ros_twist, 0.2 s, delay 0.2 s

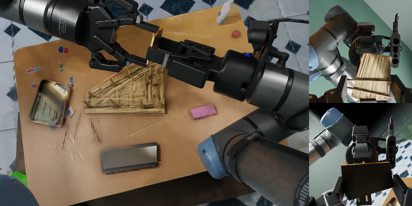R 576 -66 255, 52 85 0, 60 -37 -71, 64. L 578 -54 261, -52 -85 0, 60 -37 71, 57. Camera 344 -20 722, 28 -5 -96, -18 -98 0

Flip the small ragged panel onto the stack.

right_twist: {linear: {x: -0.017, y: -0.007, z: -0.012}, angular: {x: 0.00, y: 0.00, z: 0.00}}
right_gripper: {position: 0.055}
left_twist: {linear: {x: 0.045, y: 0.073, z: 0.003}, angular: {x: 0.00, y: 0.00, z: 0.00}}
left_gripper: {position: 0.070}
